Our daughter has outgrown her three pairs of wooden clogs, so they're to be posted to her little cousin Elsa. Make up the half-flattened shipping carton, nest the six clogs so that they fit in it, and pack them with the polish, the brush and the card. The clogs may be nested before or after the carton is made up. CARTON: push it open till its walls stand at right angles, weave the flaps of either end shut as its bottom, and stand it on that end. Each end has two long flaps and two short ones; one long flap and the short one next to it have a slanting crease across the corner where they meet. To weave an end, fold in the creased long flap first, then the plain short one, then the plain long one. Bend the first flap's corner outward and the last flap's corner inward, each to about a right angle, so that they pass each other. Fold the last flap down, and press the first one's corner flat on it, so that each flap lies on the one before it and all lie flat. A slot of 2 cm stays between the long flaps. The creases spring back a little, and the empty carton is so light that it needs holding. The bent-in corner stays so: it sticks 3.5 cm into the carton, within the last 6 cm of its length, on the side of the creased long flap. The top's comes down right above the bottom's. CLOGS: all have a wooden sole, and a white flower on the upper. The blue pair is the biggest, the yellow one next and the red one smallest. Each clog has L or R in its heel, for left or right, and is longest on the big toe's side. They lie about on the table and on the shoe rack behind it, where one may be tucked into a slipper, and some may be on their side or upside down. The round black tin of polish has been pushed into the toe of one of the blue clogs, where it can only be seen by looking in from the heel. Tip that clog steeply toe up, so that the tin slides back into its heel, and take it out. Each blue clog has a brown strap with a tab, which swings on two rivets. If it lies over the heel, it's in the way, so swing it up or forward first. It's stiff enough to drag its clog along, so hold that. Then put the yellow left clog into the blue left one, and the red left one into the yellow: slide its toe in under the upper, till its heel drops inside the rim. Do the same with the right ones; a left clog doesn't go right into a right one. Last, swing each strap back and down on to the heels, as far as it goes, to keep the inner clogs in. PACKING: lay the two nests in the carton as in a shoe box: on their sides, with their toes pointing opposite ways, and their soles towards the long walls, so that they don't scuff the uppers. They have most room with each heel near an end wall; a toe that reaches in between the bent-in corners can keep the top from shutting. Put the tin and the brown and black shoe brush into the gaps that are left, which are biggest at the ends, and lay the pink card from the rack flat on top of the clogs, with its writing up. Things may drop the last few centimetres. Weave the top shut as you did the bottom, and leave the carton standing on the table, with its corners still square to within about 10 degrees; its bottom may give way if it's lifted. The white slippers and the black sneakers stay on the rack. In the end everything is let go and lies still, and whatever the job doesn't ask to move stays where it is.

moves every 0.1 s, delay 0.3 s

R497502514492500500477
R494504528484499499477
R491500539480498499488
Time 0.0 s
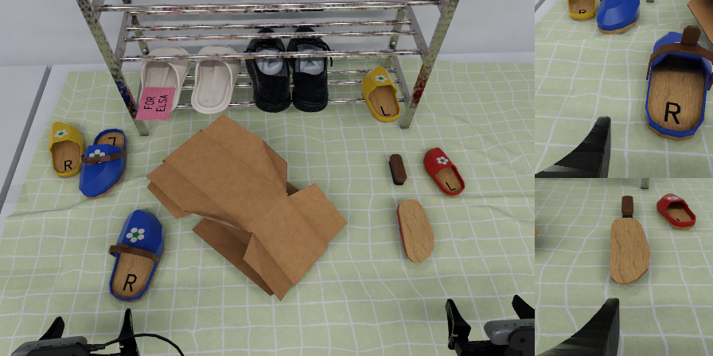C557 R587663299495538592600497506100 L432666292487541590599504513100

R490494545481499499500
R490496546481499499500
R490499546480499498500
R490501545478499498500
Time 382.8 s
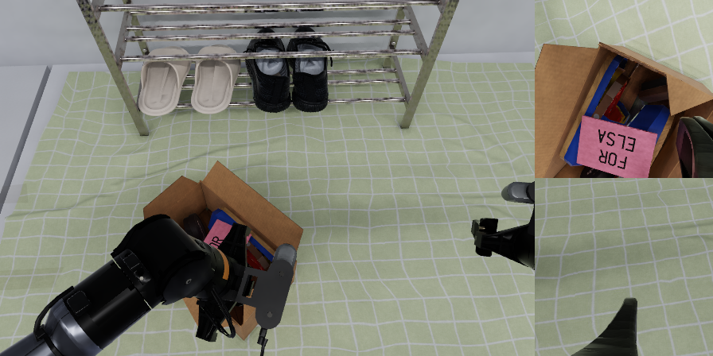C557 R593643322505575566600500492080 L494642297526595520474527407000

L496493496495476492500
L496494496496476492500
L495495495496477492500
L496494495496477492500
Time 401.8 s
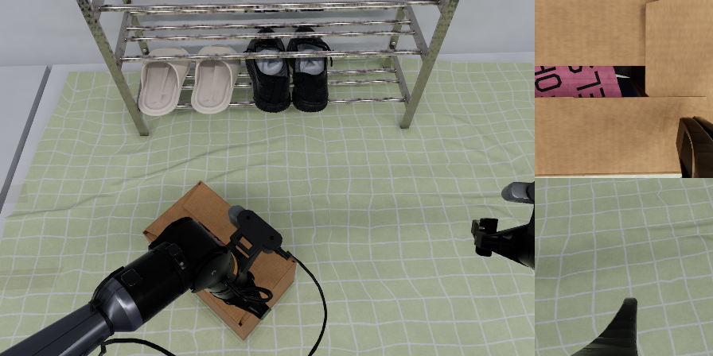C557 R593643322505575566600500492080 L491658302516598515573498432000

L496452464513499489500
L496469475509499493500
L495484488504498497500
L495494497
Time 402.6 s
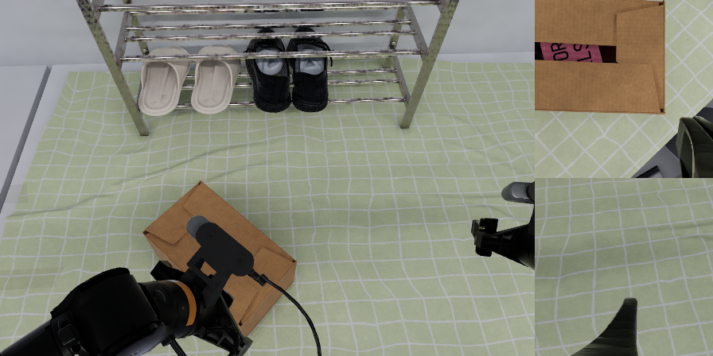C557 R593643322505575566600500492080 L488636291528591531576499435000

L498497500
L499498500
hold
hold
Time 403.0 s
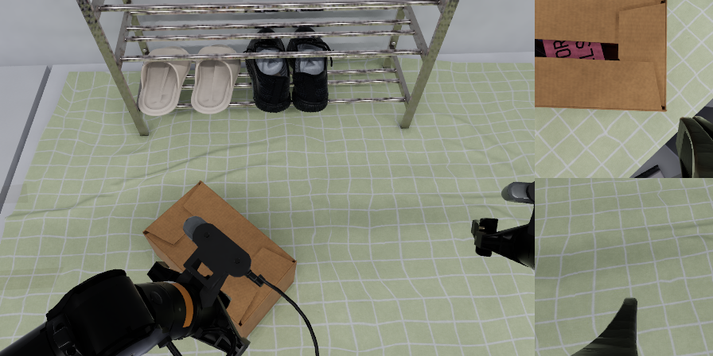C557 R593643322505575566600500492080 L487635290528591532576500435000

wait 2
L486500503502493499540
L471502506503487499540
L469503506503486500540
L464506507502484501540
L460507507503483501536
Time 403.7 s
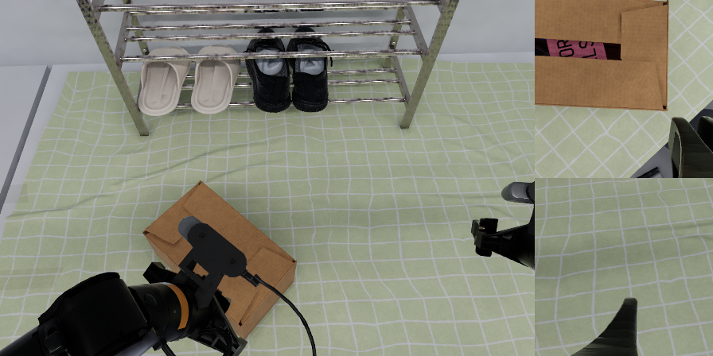C557 R593643322505575566600500492080 L485634290528590534578500437020

L465507506502485501520
L464507506502484501506
L461508507502483501500
L466507506502485501500
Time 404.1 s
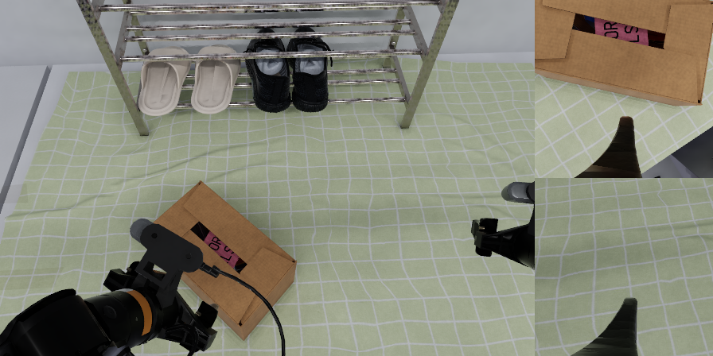C557 R593643322505575566600500492080 L472635292521588543588502453078

L464507506502485501500
L461507506503483501500
L466507505502486501500
L466506506503486501500
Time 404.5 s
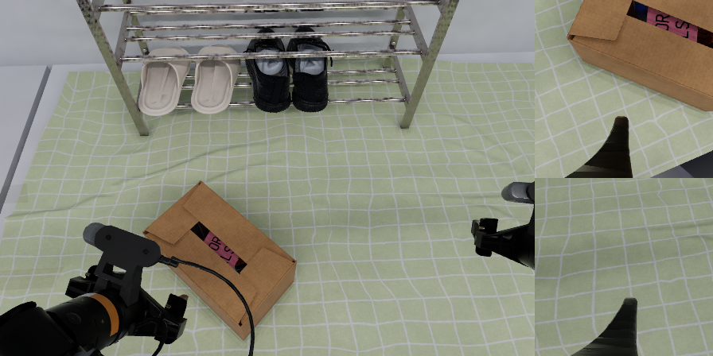C557 R593643322505575566600500492080 L463636294514586548595503468079

L463506508504485501500
L470506507503488501500
L470506506503487500500
L466505507504486499500
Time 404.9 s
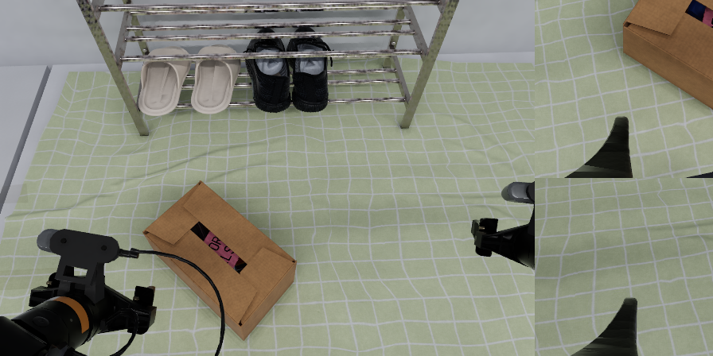C557 R593643322505575566600500492080 L450637295503585553599504487079

L471506506503488499500
L470505507503488500500
L467505508504486500500
L471505508504488500500
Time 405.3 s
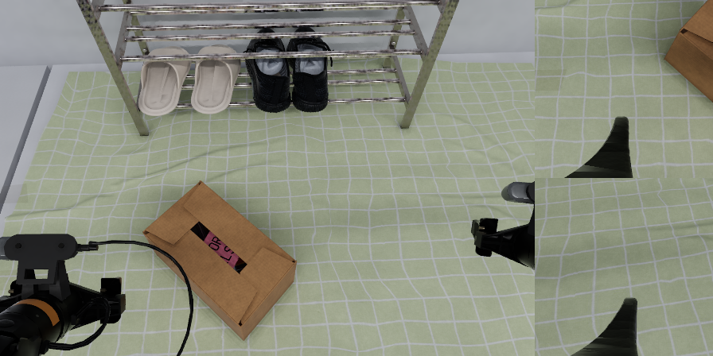C557 R593643322505575566600500492080 L438637296493582556600505505079

L469506508504487499500
L465506509503486499500
L469507509502487499500
L468508510502487499500
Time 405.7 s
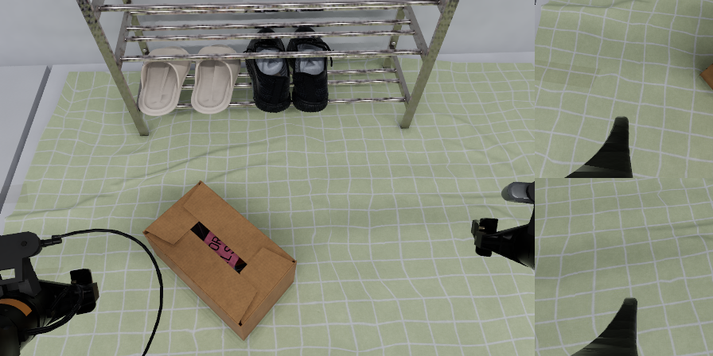C557 R593643322505575566600500492080 L427638297483580558597505522079

L468508509503487499500
L468508508503487499500
L479507507502492499500
L483507506501493499500
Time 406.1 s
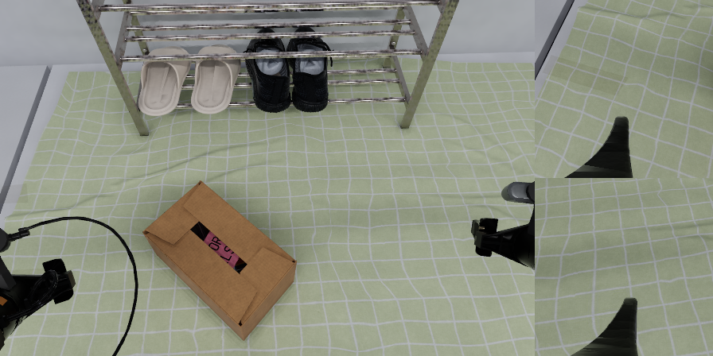C557 R593643322505575566600500492080 L416638299474578557593503537079

L483507506501494499500
L483507505501493499500
L484507505501494499500
L487507505501495499500
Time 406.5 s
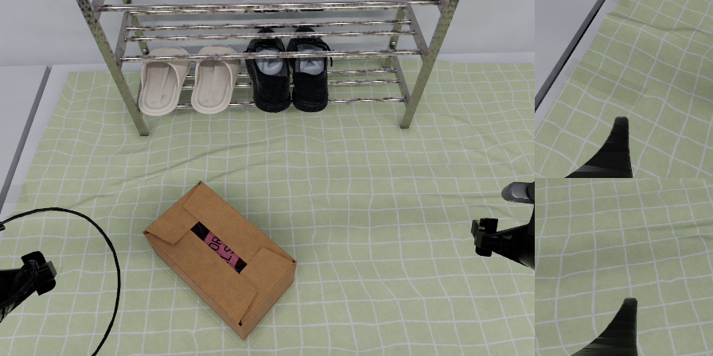C557 R593643322505575566600500492080 L409639300468576556588503547079

L487507504500495499500
L488507504500495498500
L488507503500495498500
L489506503501495499500
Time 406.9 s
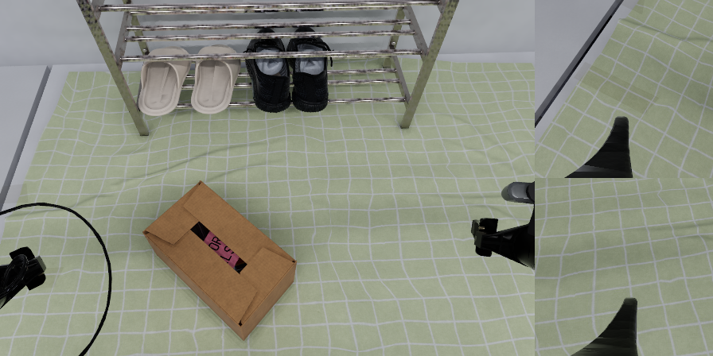C557 R593643322505575566600500492080 L405639301464575556585502552079

L492504503501496499500
L494504503
L495505502
L496505502
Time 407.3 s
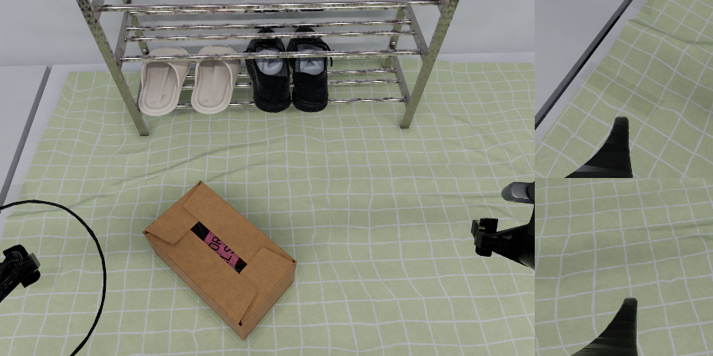C557 R593643322505575566600500492080 L403640302463575555583501555079

L496505502
L496504502
L497504501
L498503500
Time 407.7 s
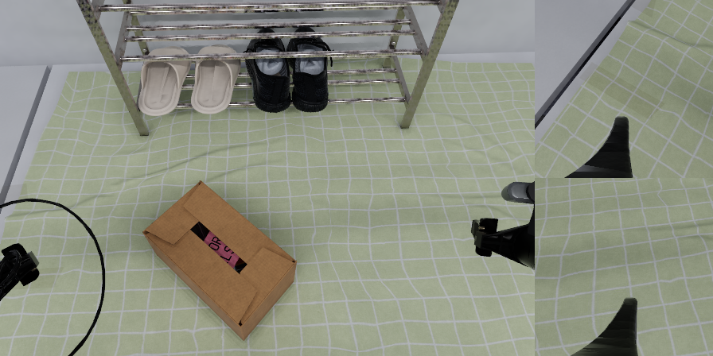C557 R593643322505575566600500492080 L402640302463575555583500556079

L500503500
hold
hold
hold
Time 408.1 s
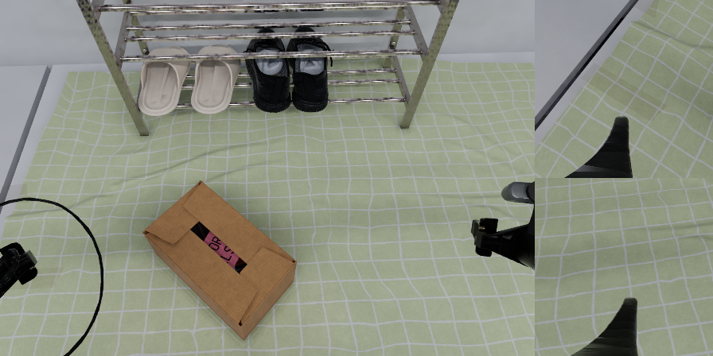C557 R593643322505575566600500492080 L401641302462575554582500557079

hold
hold
hold
hold
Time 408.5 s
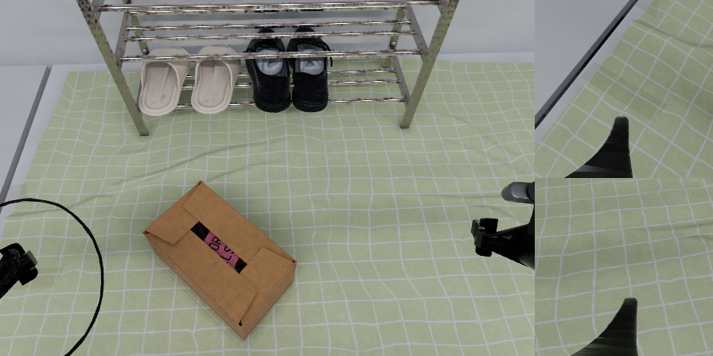C557 R593643322505575566600500492080 L401641302462575554582500557079

hold
hold
hold
hold
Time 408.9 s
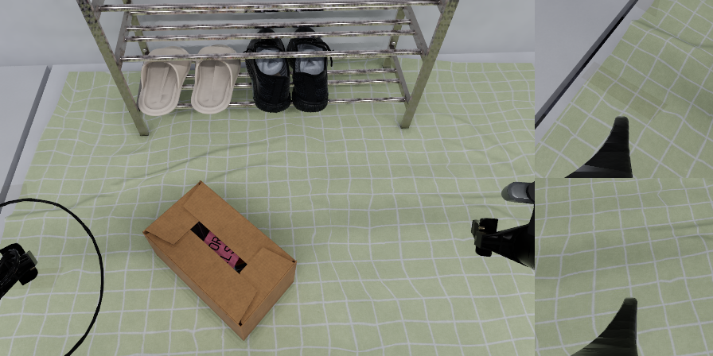C557 R593643322505575566600500492080 L401641302462575554582500558079

hold
hold
hold
hold
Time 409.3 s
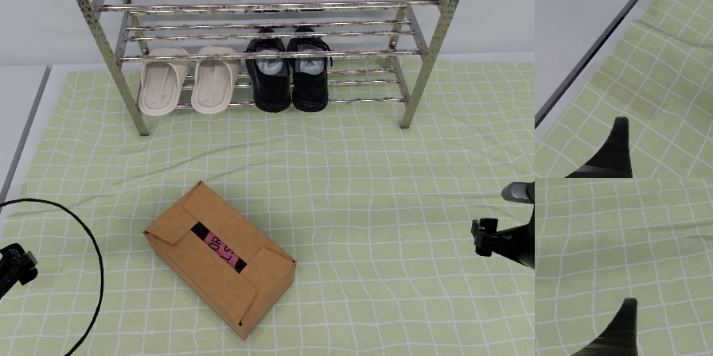C557 R593643322505575566600500492080 L401641302462575554582500558079

done
